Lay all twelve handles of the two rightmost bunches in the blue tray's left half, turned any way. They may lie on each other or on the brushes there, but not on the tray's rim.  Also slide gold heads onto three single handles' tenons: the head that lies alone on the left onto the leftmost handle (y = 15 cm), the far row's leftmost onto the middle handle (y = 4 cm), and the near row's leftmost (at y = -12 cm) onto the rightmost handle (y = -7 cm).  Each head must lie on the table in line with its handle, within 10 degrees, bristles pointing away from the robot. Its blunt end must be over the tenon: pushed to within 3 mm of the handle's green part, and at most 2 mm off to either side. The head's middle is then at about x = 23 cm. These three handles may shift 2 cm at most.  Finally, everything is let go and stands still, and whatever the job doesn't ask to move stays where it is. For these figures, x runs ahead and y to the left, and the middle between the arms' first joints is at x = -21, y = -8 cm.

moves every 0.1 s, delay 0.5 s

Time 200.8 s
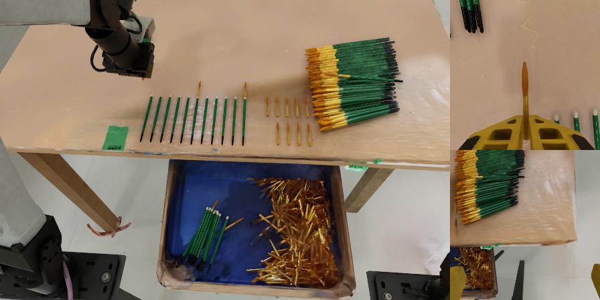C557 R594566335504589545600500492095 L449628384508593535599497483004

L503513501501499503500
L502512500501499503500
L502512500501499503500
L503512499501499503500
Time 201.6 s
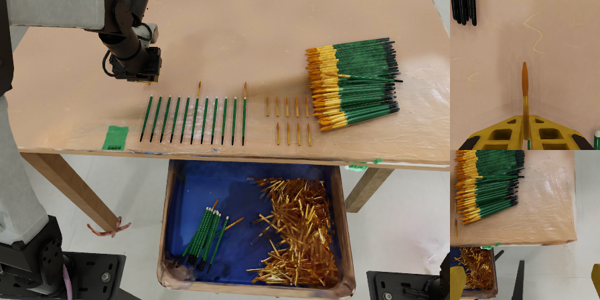C557 R594566335504589545600500492095 L451633385506594534600497492004

L498508498500499503500
L498508498500499503500
L498507497
L499505498
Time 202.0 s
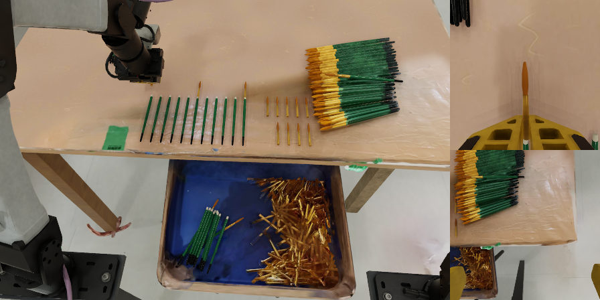C557 R594566335504589545600500492095 L452634385506594534600497492004

hold
hold
hold
hold
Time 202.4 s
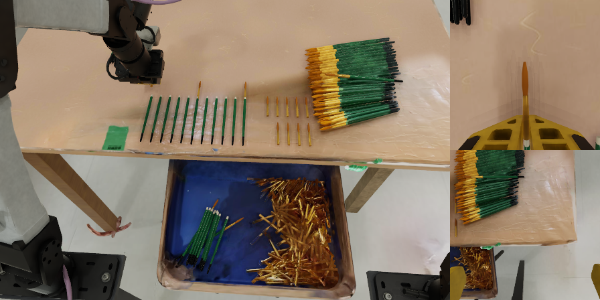C557 R594566335504589545600500492095 L452636385504594534600498492004

hold
hold
L501503498
L501505496
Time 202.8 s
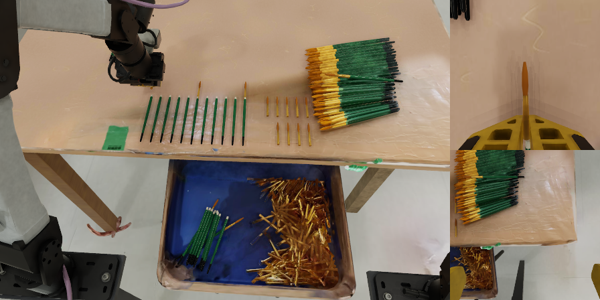C557 R594566335504589545600500492095 L451637385503594534600500493004

L501506494499501500500
L500506493498501501500
L500503495
L500501495498500501500
L500501494
L500501494497500501500
L499501493497500501500
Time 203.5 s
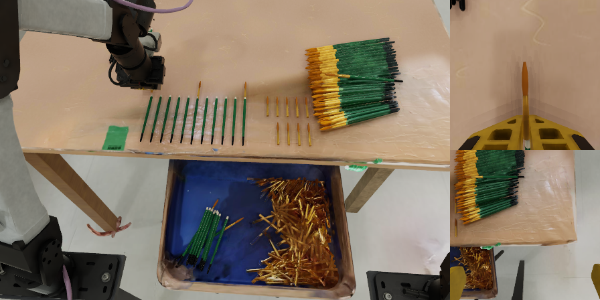C557 R594566335504589545600500492095 L451638383503594533600500493004

L499501493496500501500
L499500494
L499500495
L499499497
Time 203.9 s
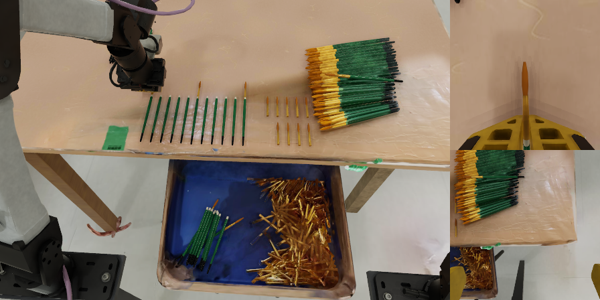C557 R594566335504589545600500492095 L452639382502594533600500492004

L500499498
L500499498
hold
hold
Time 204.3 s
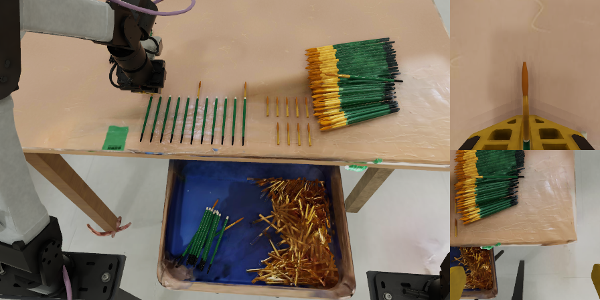C557 R594566335504589545600500492095 L451639381502595531600501492004

L500498501
L500498501
L500498502
L501499502
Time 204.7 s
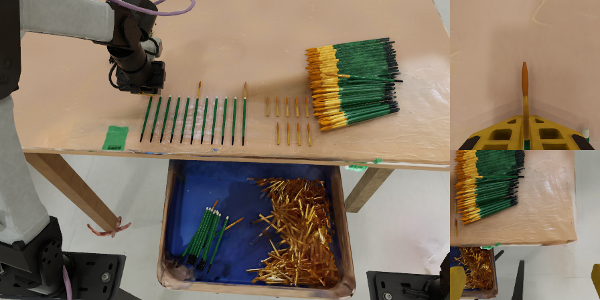C557 R594566335504589545600500492095 L451639380501595530600501492004

L501499502
hold
hold
hold
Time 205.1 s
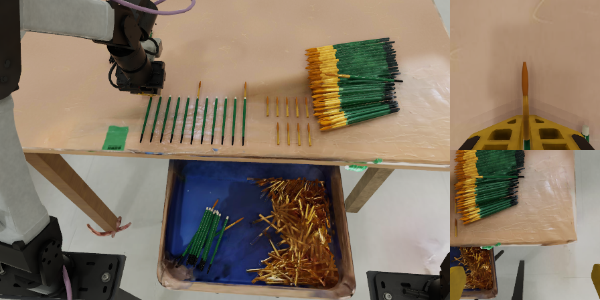C557 R594566335504589545600500492095 L451639380501596529600501492004

hold
hold
L500499501501500499514
L500499501501500499510
L500500501501500500505
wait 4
